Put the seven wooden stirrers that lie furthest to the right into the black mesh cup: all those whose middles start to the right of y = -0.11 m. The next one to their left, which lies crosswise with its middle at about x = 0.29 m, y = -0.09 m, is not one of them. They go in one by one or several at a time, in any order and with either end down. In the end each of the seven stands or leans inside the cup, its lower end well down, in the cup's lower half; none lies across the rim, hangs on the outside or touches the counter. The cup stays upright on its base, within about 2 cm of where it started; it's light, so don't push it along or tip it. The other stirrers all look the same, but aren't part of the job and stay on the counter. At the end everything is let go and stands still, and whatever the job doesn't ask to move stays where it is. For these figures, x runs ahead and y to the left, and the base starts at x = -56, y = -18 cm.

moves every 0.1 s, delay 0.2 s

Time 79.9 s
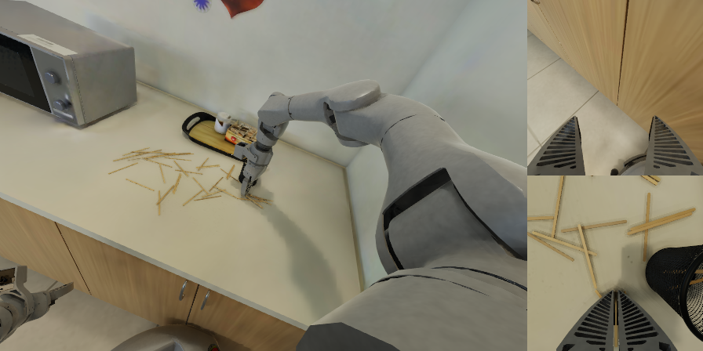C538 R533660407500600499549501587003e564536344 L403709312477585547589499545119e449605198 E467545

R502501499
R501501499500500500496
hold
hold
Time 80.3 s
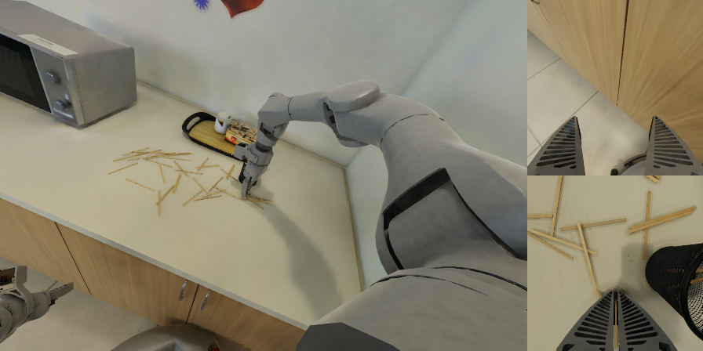C538 R534661406500600499549501587003e564537344 L403709312477585547589499545119e449605198 E467545

R500500501500500500509
hold
hold
hold
hold
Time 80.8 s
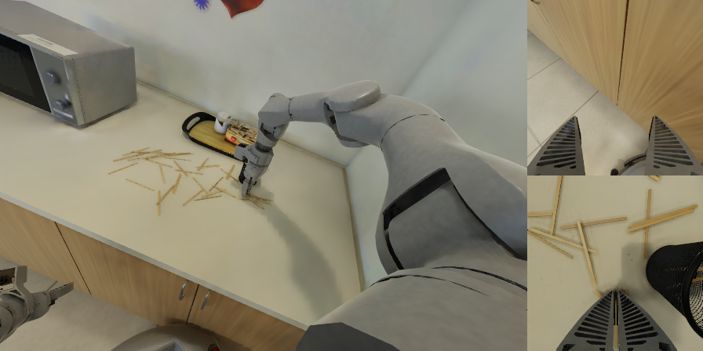C538 R534661406500600499549501587003e565536343 L403709312477585547589499545119e449605198 E467545

hold
R499497500
R499495500
R500489501
R501485501
R501481503500502500500
R501479504
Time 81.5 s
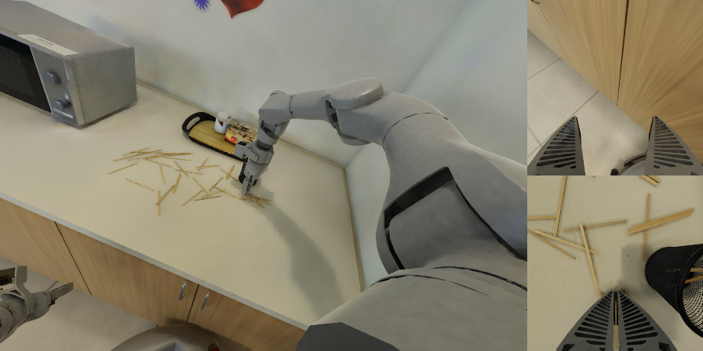C538 R534658406500600499549501587003e565535344 L403709312477585547589499545119e449605198 E467545

R501480506500503500500
R501482508500503500500
R501489506
R501496503
